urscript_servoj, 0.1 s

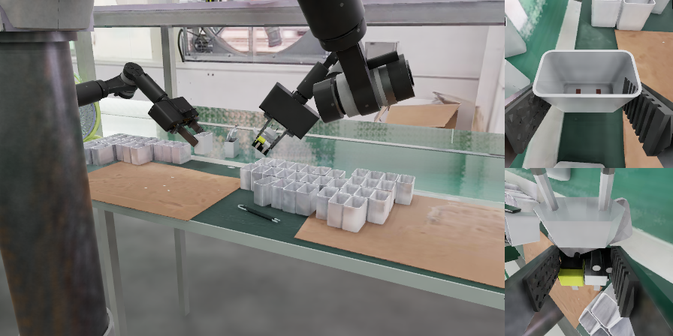R joints -53 77 72 -63 58 98 -5, 562 -182 89, -15 58 -80, 27 -75 -60, 42. L joints 52 97 94 59 -46 -87 -102, 509 7 80, 3 -76 -65, -100 -4 0, 55. Camera -427 -634 366, 85 43 -32, 45 -89 0
servoj([-0.9275, 1.3371, 1.2575, -1.1045, 1.0206, 1.7088, -0.0850]) # right
rq_move(122) # right
servoj([0.9120, 1.6863, 1.6472, 1.0292, -0.8092, -1.5267, -1.7770]) # left
rq_move(78) # left

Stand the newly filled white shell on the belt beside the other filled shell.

servoj([-0.9970, 1.3437, 1.3070, -1.1548, 1.1144, 1.6773, -0.3503]) # right
rq_move(167) # right
servoj([0.9113, 1.6849, 1.6457, 1.0320, -0.8130, -1.5259, -1.7709]) # left
rq_move(107) # left
